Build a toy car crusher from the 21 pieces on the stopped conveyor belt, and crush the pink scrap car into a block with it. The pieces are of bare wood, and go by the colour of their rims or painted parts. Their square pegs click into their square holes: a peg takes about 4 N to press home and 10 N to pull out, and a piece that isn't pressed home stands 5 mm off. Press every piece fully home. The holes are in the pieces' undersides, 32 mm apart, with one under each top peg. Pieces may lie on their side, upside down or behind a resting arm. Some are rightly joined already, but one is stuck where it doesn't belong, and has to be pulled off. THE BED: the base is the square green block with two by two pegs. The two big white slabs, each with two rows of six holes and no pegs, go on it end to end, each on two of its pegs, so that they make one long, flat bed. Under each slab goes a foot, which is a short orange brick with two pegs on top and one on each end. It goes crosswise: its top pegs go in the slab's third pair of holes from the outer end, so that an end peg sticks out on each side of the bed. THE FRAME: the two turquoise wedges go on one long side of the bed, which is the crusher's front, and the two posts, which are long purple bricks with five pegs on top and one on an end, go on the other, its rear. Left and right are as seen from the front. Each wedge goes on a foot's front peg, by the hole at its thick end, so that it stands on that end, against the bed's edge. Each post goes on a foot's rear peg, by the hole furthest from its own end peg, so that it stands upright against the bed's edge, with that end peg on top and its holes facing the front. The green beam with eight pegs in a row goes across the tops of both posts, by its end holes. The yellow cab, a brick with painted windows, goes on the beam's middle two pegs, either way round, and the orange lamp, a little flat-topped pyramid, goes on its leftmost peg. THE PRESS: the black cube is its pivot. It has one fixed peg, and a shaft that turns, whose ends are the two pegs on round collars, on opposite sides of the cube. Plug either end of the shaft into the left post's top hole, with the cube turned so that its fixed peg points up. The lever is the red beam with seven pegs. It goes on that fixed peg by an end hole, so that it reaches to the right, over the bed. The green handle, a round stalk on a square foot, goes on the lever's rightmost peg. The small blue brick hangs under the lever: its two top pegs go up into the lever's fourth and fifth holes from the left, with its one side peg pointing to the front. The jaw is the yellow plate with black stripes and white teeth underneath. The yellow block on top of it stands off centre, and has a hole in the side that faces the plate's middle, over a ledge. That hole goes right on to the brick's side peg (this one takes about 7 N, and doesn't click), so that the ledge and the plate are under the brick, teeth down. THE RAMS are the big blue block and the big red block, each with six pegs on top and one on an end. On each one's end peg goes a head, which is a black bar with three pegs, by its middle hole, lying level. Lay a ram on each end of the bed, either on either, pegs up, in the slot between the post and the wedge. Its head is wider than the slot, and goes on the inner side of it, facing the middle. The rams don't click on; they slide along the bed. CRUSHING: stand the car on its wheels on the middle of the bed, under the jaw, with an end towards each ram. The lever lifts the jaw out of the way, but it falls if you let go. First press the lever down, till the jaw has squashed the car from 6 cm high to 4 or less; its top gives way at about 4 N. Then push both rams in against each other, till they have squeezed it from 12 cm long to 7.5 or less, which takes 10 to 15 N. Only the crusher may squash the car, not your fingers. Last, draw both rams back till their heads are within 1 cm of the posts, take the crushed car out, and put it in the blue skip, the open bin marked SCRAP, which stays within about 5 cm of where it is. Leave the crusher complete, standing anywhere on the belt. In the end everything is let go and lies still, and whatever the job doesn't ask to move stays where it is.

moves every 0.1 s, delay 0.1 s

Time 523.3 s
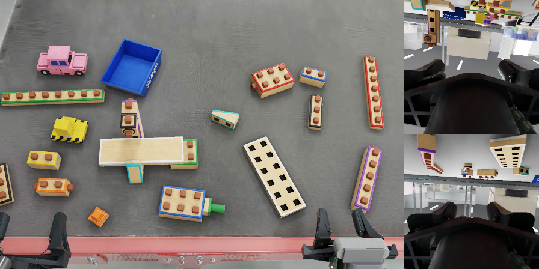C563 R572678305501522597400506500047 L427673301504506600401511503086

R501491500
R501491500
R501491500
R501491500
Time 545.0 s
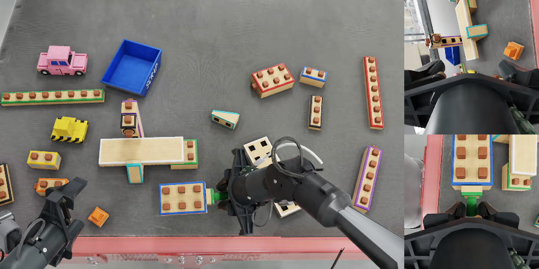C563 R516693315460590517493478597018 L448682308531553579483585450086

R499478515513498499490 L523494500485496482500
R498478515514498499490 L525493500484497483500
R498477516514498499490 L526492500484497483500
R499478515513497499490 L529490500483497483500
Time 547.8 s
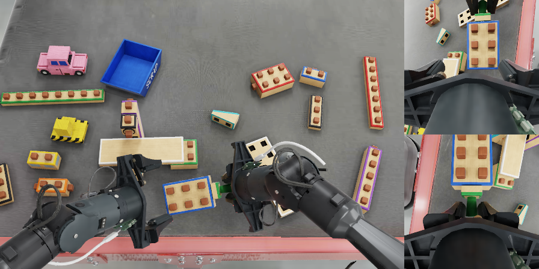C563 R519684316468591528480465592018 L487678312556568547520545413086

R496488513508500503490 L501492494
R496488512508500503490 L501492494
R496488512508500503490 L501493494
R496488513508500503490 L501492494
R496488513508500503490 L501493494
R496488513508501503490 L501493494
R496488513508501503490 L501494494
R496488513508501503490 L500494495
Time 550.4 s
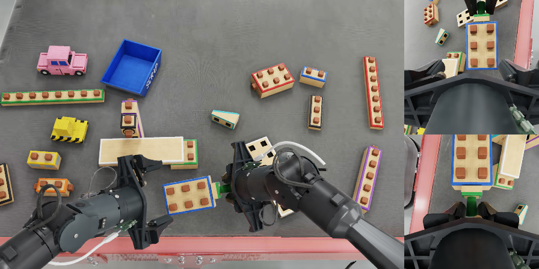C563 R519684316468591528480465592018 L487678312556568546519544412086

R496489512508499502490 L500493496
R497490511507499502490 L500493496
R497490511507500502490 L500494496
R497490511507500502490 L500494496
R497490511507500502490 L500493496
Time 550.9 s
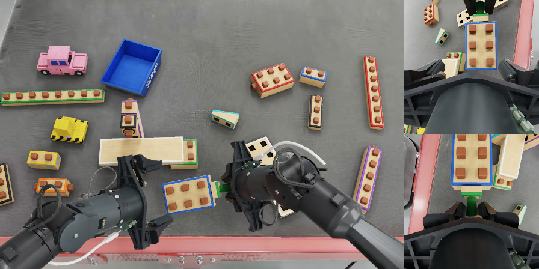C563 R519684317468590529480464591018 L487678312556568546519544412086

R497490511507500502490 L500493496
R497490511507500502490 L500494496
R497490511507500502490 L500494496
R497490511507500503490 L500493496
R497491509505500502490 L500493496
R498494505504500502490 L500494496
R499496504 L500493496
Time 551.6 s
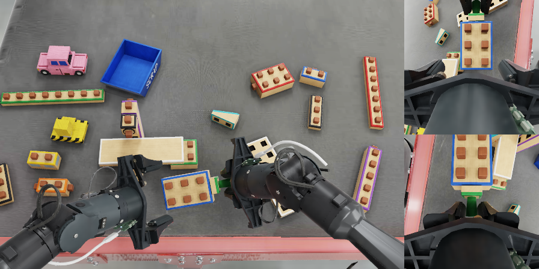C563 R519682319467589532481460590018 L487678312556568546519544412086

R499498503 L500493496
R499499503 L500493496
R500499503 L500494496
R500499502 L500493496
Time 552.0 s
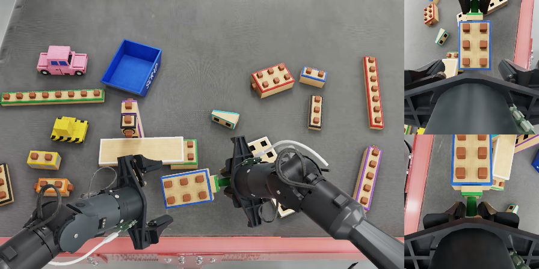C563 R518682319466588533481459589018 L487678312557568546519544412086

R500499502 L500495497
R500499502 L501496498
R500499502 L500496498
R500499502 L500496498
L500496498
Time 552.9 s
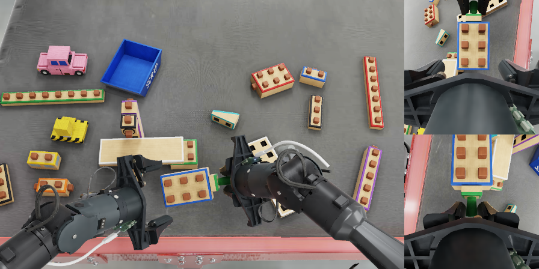C563 R518681319466587534481458589018 L487678311557568546519544412086

L500497498
L500498499
hold
hold
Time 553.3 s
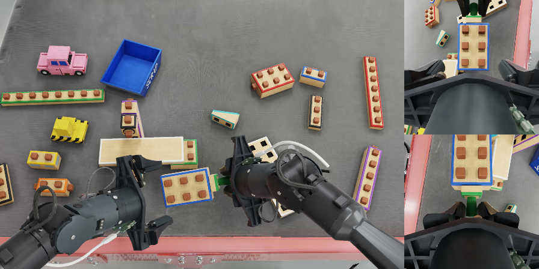C563 R518681319466587534481458589018 L487677311557568546519544412086

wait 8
L502501501
L503503502
L508511504500501499500
L512516507500501498500
L511517507
L510517507
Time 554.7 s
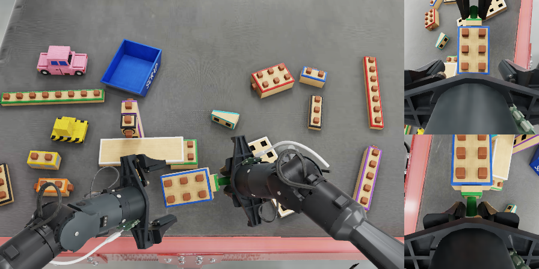C563 R518681319466587534481458589018 L490678312560566546520543412086

L509516506
L508515506
L506512504
L505511503
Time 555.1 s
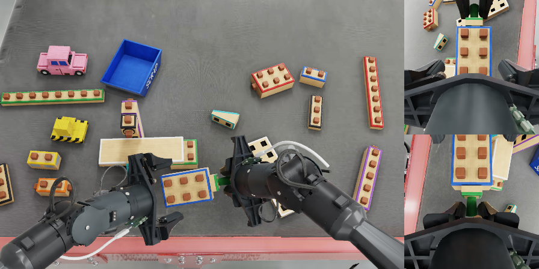C563 R518681319466587534481458589018 L492681314560566546520543412086

L505511503
L506511503
L505509502
L504509502
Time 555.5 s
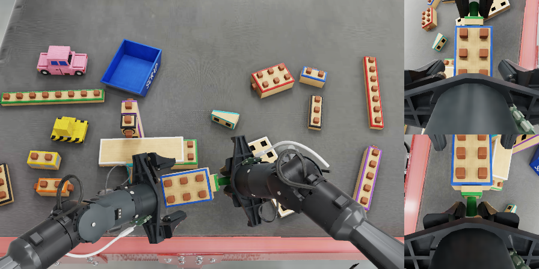C563 R518681319466587534481458589018 L494684315560566546520543412086

L504508502
L503507502
L502506500
L502504500
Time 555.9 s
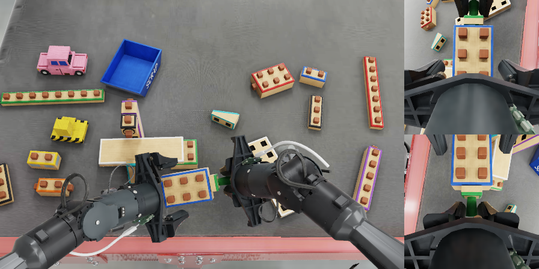C563 R518681319466587534481458589018 L495685316560566546520543412086

L501504500
L501504500
L501504500
L501504499
L501504499
L501504500
L501504500
L500504500
L500503500
L500504500
L501506501499501502500
L501509502
L501508502
L500506501
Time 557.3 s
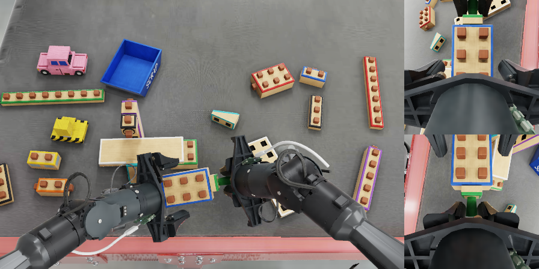C563 R518681319466587534481458589018 L495686316560566545519543412086

L499504500
L499504500
L499504500
L499504500
L499504500
L499504500
L499504500
L499504500
L499504500
L499504500
L499504500
L499504500500500501460
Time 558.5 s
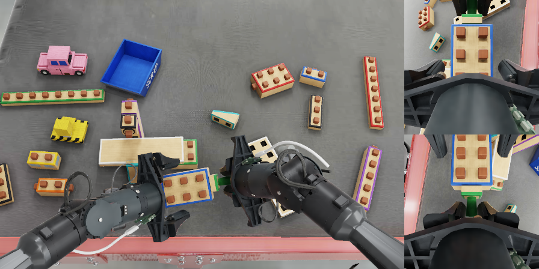C563 R518681319466587534481458589018 L495686316560566545519543412086

L499504501500500501460
L499504500500500501460
L499504500500500501460
L499504500500500501460
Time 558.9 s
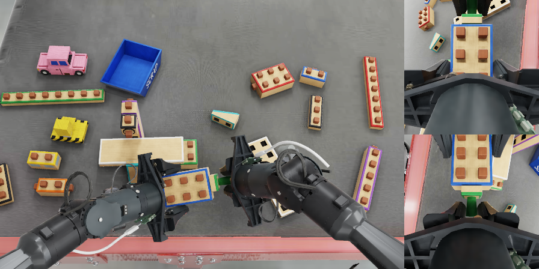C563 R518681319466587534481458589018 L495686316560566545519543412063

L499504500500500501460
L499504500
L499504500
L499504500
L499503500
L499503500
L500503500
L499503500
L499503500
L499503500
R505502501500500497490 L497507500499500503490
R510503502500500495490 L495511499498501504490
R515504502500500493490 L492514499498501505490
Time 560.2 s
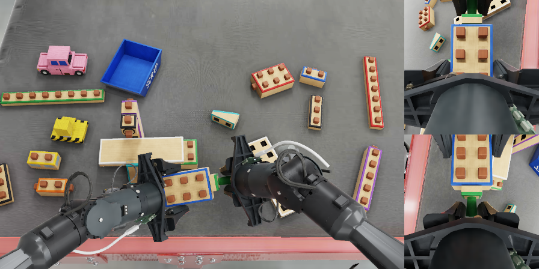C563 R518681320466587535481457589018 L496686316560566545519543412063

R518505502500499491490 L490517497498502506490
R522505503500500490490 L488520497497501507490
R526505503500500489490 L486522496496501507490
R528505504500500488490 L485523496496501507490
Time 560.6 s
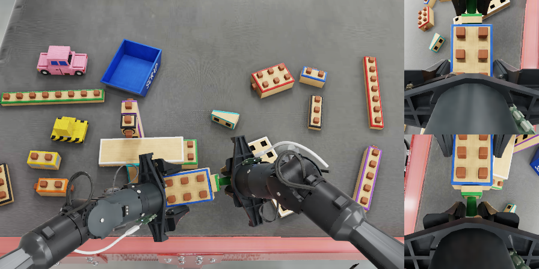C563 R519681319467588535480457588018 L496687316559567545518543412063

R529505504501500487490 L483524496496501508490
R529505504501500488490 L483524496496501508490
R528505504501500488490 L484524496496501508490
R520500502499500496490 L480515497497500503490
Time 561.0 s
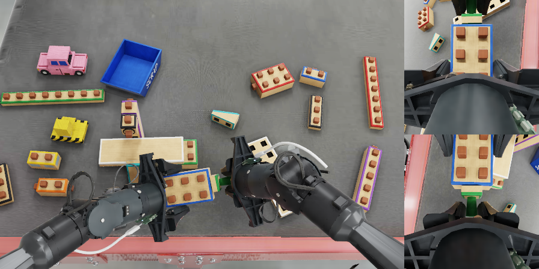C563 R519682319468588535479457588018 L496687316559567545518544412063

R511495500498501504490 L476506498499500499490
R512495500498500503490 L477508497
R513498500 L483509497
R504502497 L497499495
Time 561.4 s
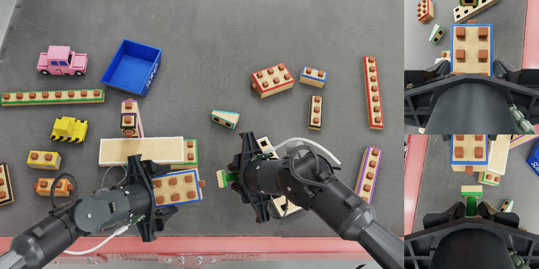C563 R523679321465587536481456588018 L489691317557568545518544412063

R501504496 L501494496
R501504496 L501494496
R501504496 L501494495
R501504496 L502494495
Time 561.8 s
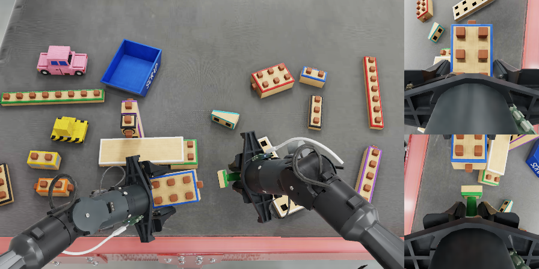C563 R522679321465587536480456588018 L489691317558568546518544412063

R501504497 L502494495
R501505496 L502494495
R501504497 L502494495
R501504497 L502494495
R501504497 L502494495
R500504497 L502494495
R500504497 L502494495
R500504497 L502496496
R500504498 L501498497
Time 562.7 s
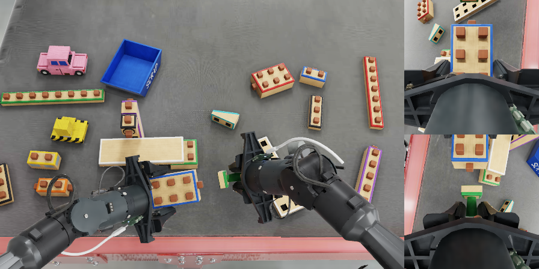C563 R523679321465587535480456588018 L489689316559567545518543412063

R500504498 L501498499
R500504498
R500504498
R500504498
R501504498
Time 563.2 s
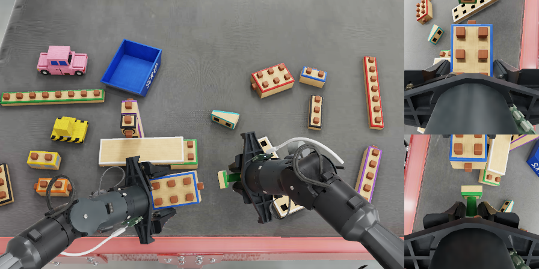C563 R522679320465587535481457588018 L489689316559568544517543411063

R501503498
R500503499
R500502499
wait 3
R500502499
hold
hold
R500495507503501500490
R500488514506501501490
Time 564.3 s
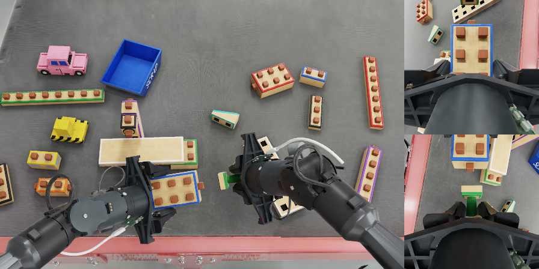C563 R523680320465587534481458589018 L489689316559567544517543411063

R504478527512501500490
R508470539518501500490
R511470542519501498490
R512473539518500497490
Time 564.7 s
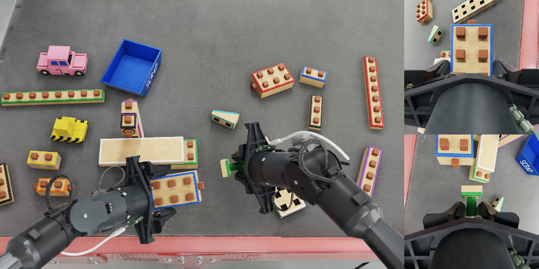C563 R524675327465583543483449584018 L489689316559567544517543411063

R512475536517500497490
R513475535518500497490
R517473538519500495490
R521471540521501493490
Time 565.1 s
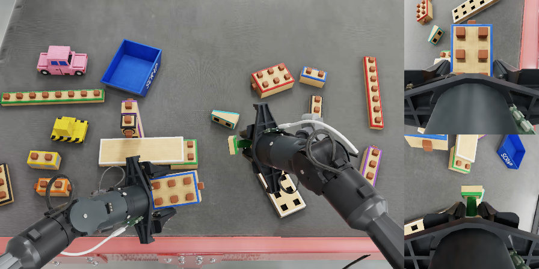C563 R528669338468576556482437575018 L489689316559567544517543411063

R522471540521501492490
R524471539521500491490
R527470538521500490490
R525470535520500490490
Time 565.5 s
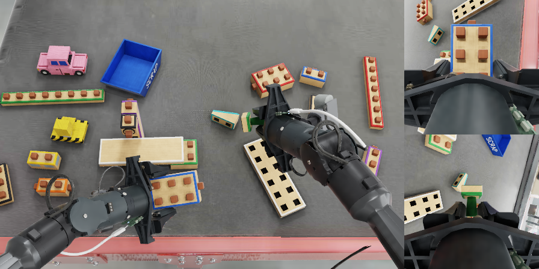C563 R535665348474570567478428566018 L489689316559567544517543411063

R527469534521500489490
R529469534521500487490
R526470530520499488490
R528469529519499486490
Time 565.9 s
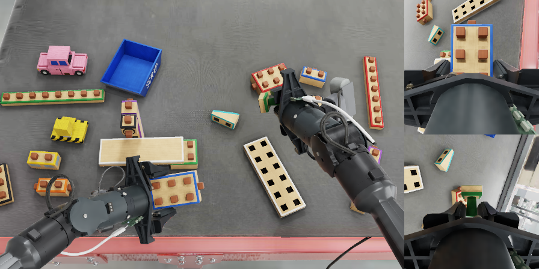C563 R544661357482561577471422555018 L489689316559567544517543411063

R532468529520499485490
R527470525518499486490
R529469524518498485490
R531469524519498483490
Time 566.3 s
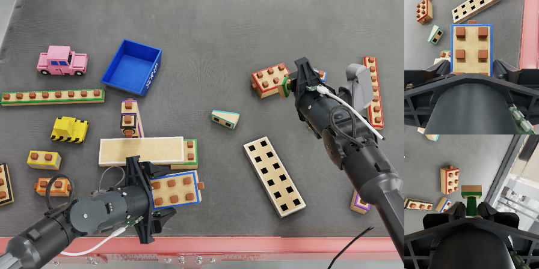C563 R554658365489554584461420546018 L489689316559567544517543411063

R526470520517498485490
R527471518517498484490
R531472518517498481490
R524474514515498484490
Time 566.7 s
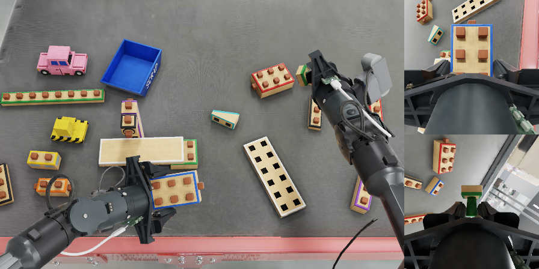C563 R566655372498544590448423536018 L489689316559567544517543411063

R526477513514497483490
R530478512514497481490
R522479510512497485490
R523480508512497483490
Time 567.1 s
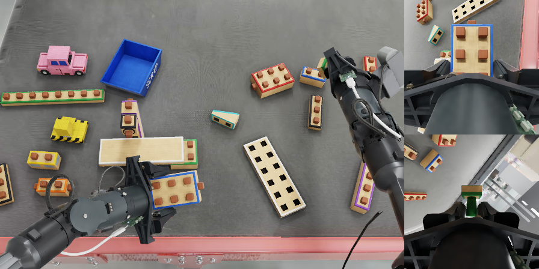C563 R577654375504537593436430531018 L489689316559567544517543411063

R528481508512497480490
R521480507511497485490
R524482505510497484490
R528484504511497481490
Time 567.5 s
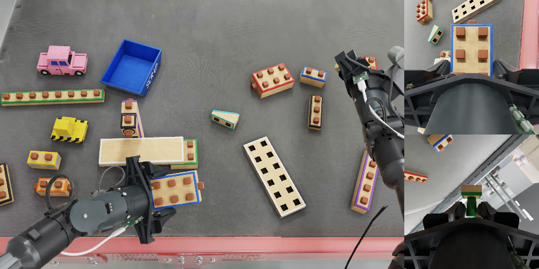C563 R586655378508533594425439528018 L489689316559567544517543411063

R521482504510496484490
R522486502509496483490
R526489501509495481490
R521488501508495483490
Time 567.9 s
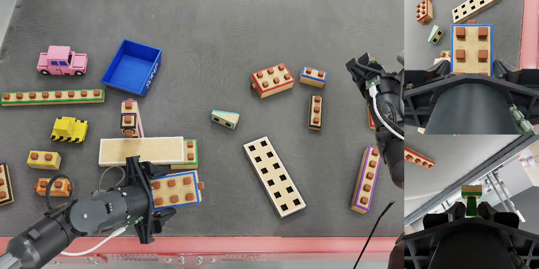C563 R596657378512529595417451525018 L489689316559567544517543411063

R521492499507495484490
R522495498507495484490
R522495497507495484490
R522500495505494485490
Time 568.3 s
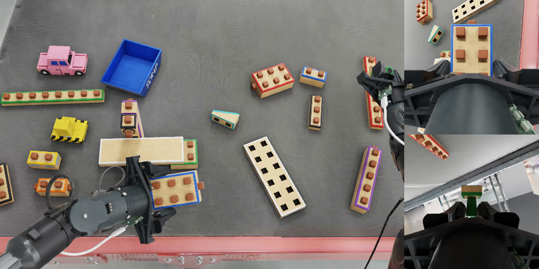C563 R606663378513527595409465523018 L489689316559567544517543411063

R521503494505494486490
R521506494504494487490
R517509493504494489490
R514508494504494492490
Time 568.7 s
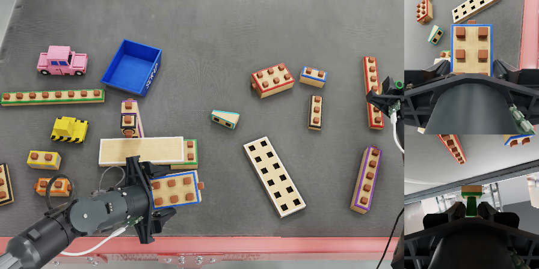C563 R614672375512529595404478519018 L489689316559567544517543411063

R509504495505494494490
R507498496505495495490
R502488499506496496490
R500487500507497497490
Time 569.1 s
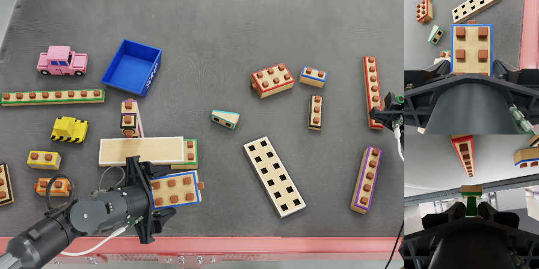C563 R619682373510533594402485515018 L489689316559567544517543411063

R499487501507497498490
R499488500506498499490
R499487500506498500490
R499485501507498499490
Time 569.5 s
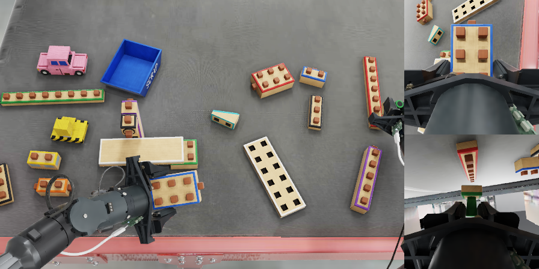C563 R620685372509534594402485514018 L489689316559567544517543411063

R499485501507498499490
R499485502507498499490
R500485502507498499490
R499482502507499499490
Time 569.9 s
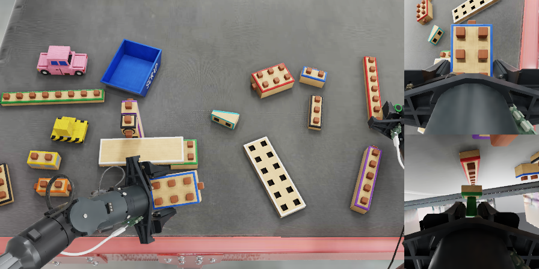C563 R620688371508535593402485514018 L489689316559567544517543411063

R498479503508499499490
R498477503508499499490
R498476504508499499490
R498476504508499500490
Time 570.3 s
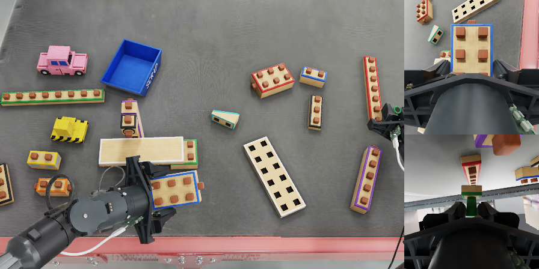C563 R620689371508536593402486514018 L489689316559567544518543411063

R498476504508499500490
R498476504508499500490
R498476504508499499490
R499476504508499499490
R498476504508499499490
R498475504508499500490
R499476504508499500490
R499476504508499500490
R500500500500500500490
hold
R500495501
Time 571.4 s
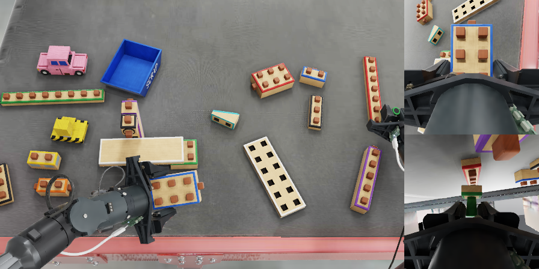C563 R620692370508539592402486514018 L489689316559567544518543411063

R499486503505500500490
R498480504506499499490
R498481504506499499490
R498483504506499499490
R498487506505498500490
R498490507504498500490
R498489506505498500490
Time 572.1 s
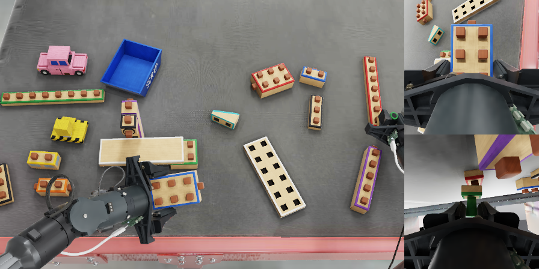C563 R620696370507542590402486514018 L489689316559567544518543411063

R499485506506498499490
R498485506505499499490
R499485505505499500490
R499485505505499500490
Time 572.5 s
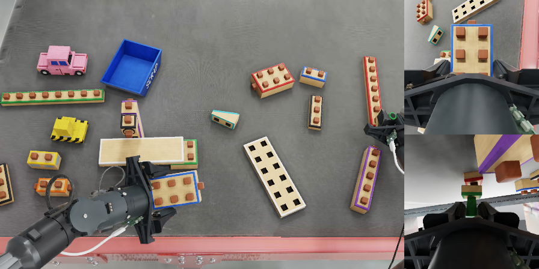C563 R620695370507542591402486514018 L489689316559567544518543411063

R499485505505499500490
R499485505505499499490
R499485505505499499490
R500485505505499499490
R499485505505499500490
R499485505505499500490
R500485505505499500490
R500485505505500500490
R500485505505500500490
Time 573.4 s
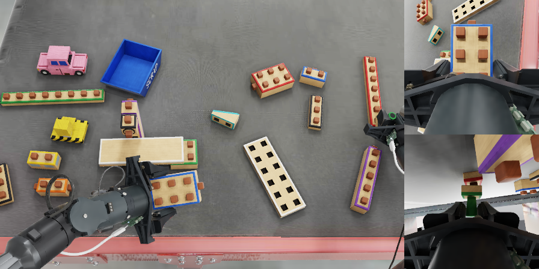C563 R620695370506542591402486513018 L489689316559567544518543411063

R500485505505500500490
R500485505505500500490
R500485505505500500490
R500485505505500500490
R500486504505500500490
R499487504504499500490
R499489503503499499490
R500491502503500499490
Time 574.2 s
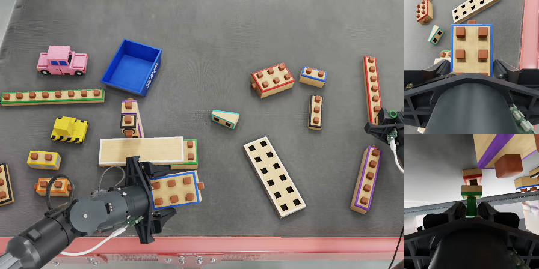C563 R620694371506540591402485513018 L489689316559567544518543411063

R499492502
R499492502
R499492501
R499493501
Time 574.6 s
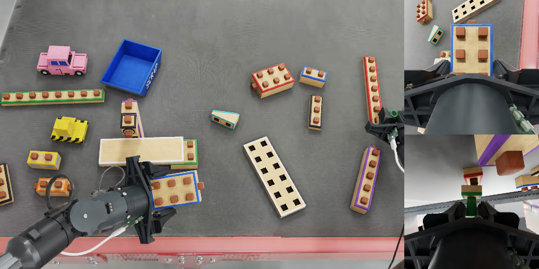C563 R620694371507540592402485513018 L489689316559567544518543411063

R499493501
R498493501
R498493501
R498493501
R499493501
R499493501
R499494501
R499494501
R499494501
R499494501
R499494501
R499494501
R499495500
R500496500
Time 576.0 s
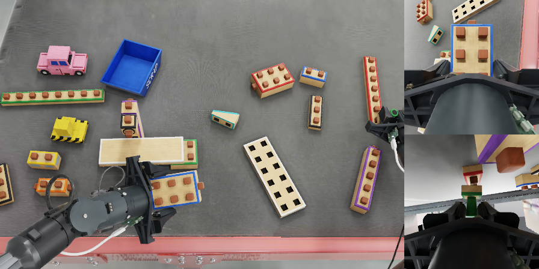C563 R620693371507539592402486513018 L489689316559567544518543411063

R500498500
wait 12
R500503500
R500506500
R500508500
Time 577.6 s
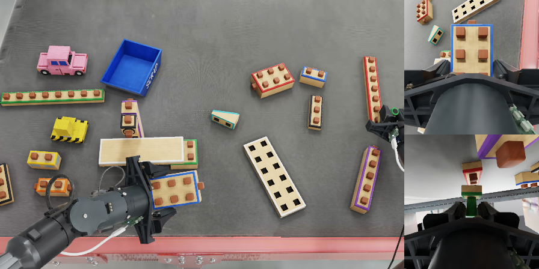C563 R620692371507537593402486513018 L489689316559567544518543411063

R499511499500499501490
R499517498498499502490
R499521497497499502490
R500521496496500502490
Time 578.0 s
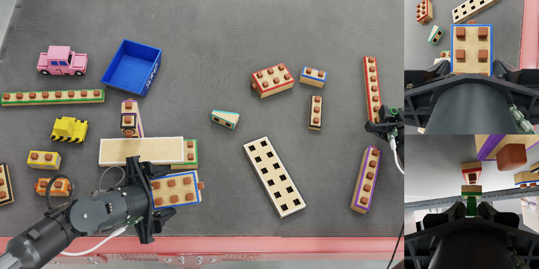C563 R620693372506536593402486511018 L489689316559567544518543411063

R500521496495500502490
R501516497496501501490
R501512499
R501510501498500501490
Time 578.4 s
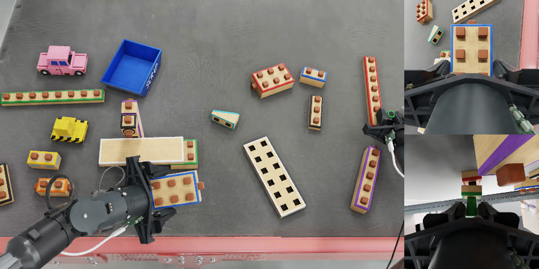C563 R619695371505538592402486511018 L489689316559567544518543411063

R501509504
R499508505
R497508506
R495509504498499501490
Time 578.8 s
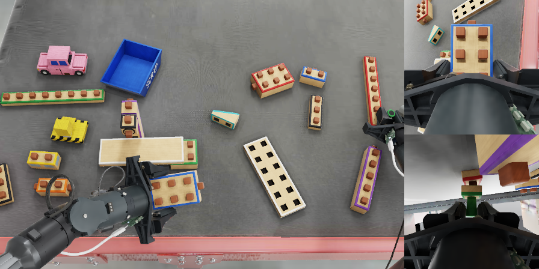C563 R619695372505538593402487511018 L489689316559567544518543411063

R495511502
R496511501497499502490
R496511500496499501490
R499511499492500500490
